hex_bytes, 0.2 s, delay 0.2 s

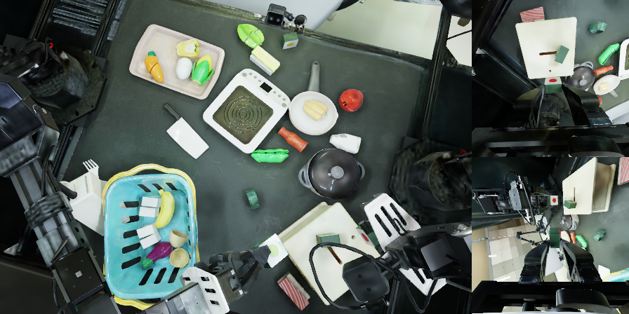R 32 470 -79, 82 47 32, -42 88 -21, 20. L 242 559 -64, -8 99 -6, -55 0 84, 36. Camera 750, -1 99 14, 100 1 0

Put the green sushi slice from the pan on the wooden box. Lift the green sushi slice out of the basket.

80F87A8568837F284DDAC8397687F48008008009C7
